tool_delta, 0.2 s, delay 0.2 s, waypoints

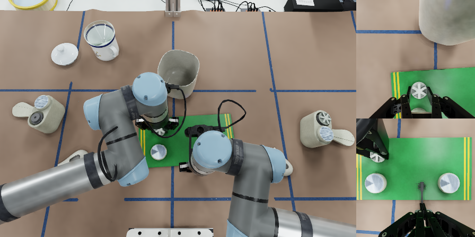R 73 774 110, 0 100 0, 100 0 7, 4. L -57 772 248, 0 100 0, 100 0 0, 43. Camera 792, 1 94 35, 100 -1 0

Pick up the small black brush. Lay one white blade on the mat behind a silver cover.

R500498501501500500496 L498501502500499501461
